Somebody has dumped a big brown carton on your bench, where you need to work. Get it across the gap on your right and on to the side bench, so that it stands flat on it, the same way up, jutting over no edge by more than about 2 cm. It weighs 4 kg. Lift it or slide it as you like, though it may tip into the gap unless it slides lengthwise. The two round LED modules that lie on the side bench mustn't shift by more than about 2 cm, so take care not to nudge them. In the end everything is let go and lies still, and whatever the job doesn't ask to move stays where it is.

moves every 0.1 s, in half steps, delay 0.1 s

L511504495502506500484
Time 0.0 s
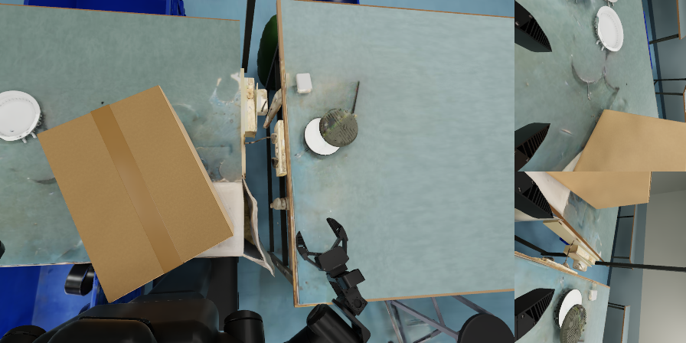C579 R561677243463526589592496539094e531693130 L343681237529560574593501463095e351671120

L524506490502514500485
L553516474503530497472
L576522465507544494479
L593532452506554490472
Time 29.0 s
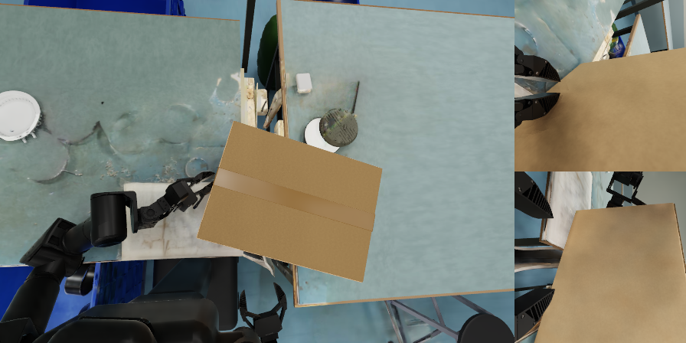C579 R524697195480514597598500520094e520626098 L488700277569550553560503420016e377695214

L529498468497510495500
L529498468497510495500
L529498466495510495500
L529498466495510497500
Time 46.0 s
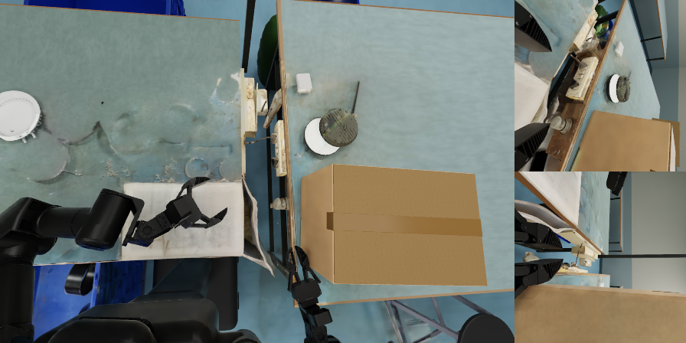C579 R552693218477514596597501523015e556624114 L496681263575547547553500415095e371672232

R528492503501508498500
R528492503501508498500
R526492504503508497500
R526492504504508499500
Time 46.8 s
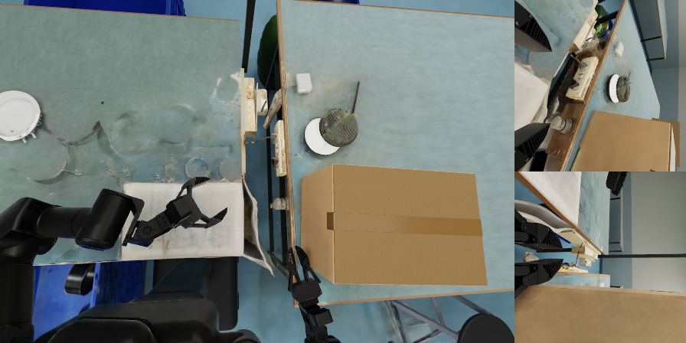C579 R553693218477514596597501523015e556624114 L496681263575547547553500415095e371672232

R526492504503508497500
R526492504503508497500
R526492504502508500500
R528492503502508500500
R528492503502508500500
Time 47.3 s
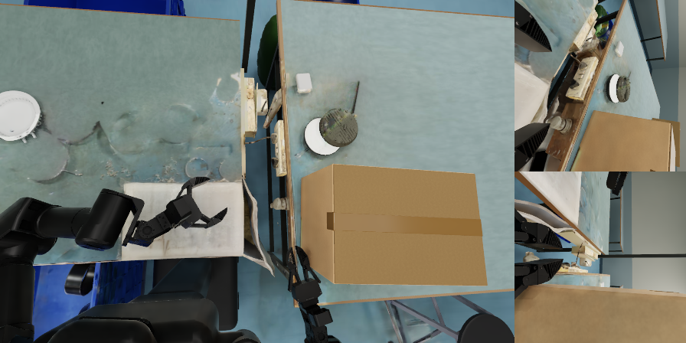C579 R553693218477514596597501523015e556624114 L496681263575547547553500415095e371672232

R528492503503508497500
R526492504503508497500
R515492500501508498500
R503492497502508500500
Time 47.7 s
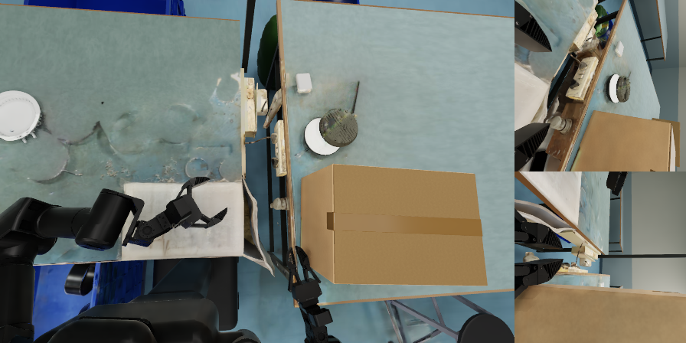C579 R553693218478514596597501522015e556624114 L496681263575547547553500415095e371672232

R468490489502504500540
R434494482500500500540
R419494481500498502540
R419494481500500502540e444500465
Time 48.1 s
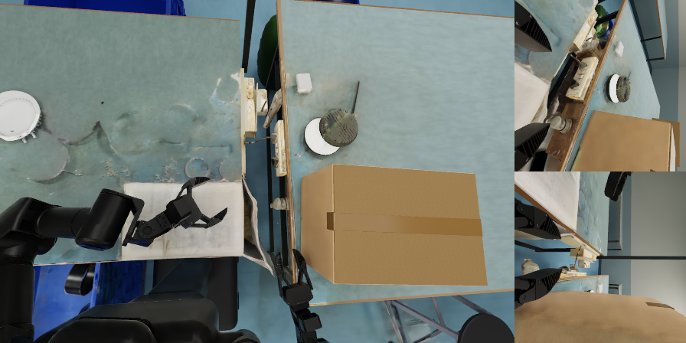C579 R544692216479513597598500521050e551623111 L496681263575547547553500415095e371672232

R428494483500500502539e445500468
R437494487500500502527
R456498490498500500514
R474498494
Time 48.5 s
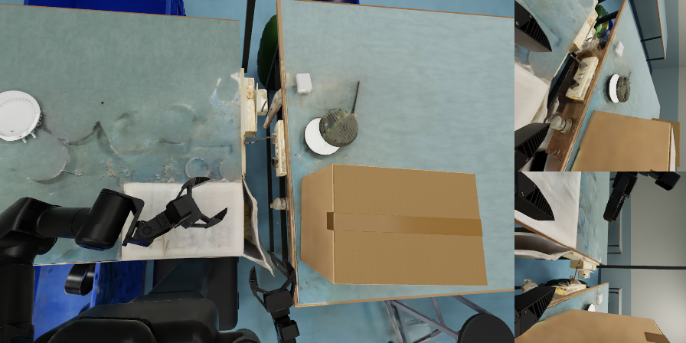C579 R529691213478513597598501522092e542623105 L496681263575547547553500415095e371672232

R488498495
hold
hold
hold
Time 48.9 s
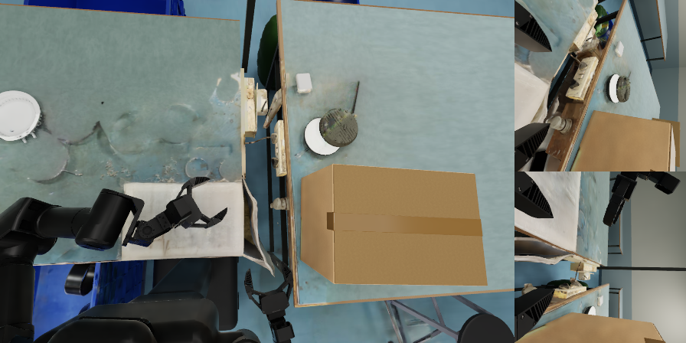C579 R527691212478514597598501522095e540622105 L496681263575547547553500415095e371672232

hold
hold
hold
hold
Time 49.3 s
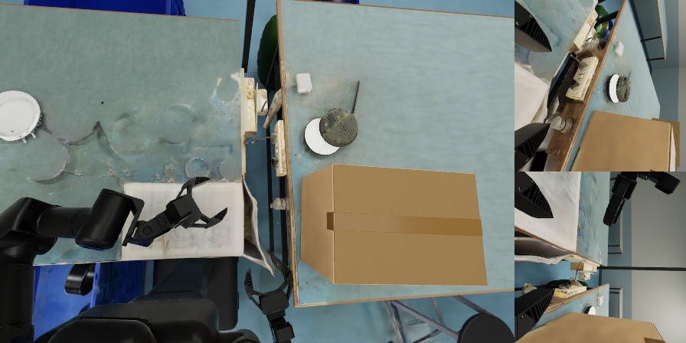C579 R527691212479514597598501522095e540622105 L496681263575547547553500415095e371672232

hold
hold
hold
hold
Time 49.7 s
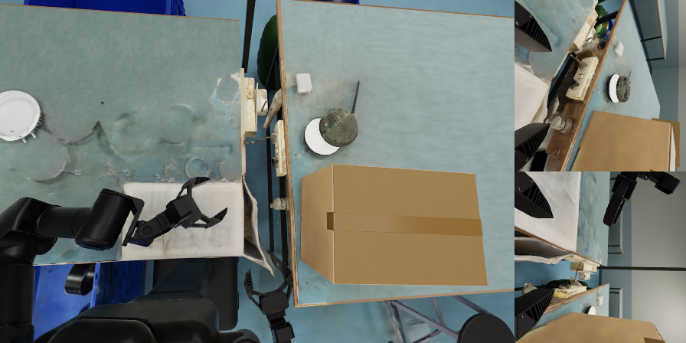C579 R527691212479514597598501522095e540622105 L496681263575547547553500415095e371672232

hold
hold
hold
hold
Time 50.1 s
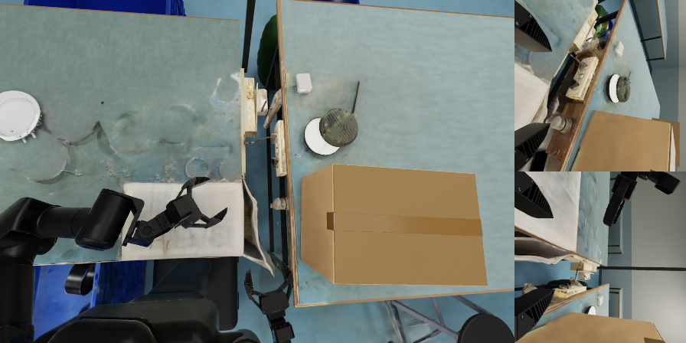C579 R527691212479514597598501522095e540622105 L496681263575547547553500415095e371672232

done
